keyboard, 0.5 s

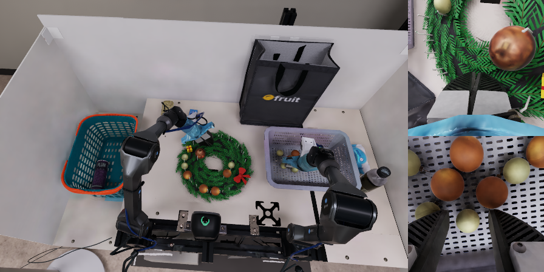R 400 938 400, 5 96 26, 98 1 -19, 43. L 31 941 519, 59 80 -5, -80 58 -15, 0. Camera 974, 1 86 51, 100 -1 0

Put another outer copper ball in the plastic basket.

R> a18 r84 s6 i6 e8 j2 z13
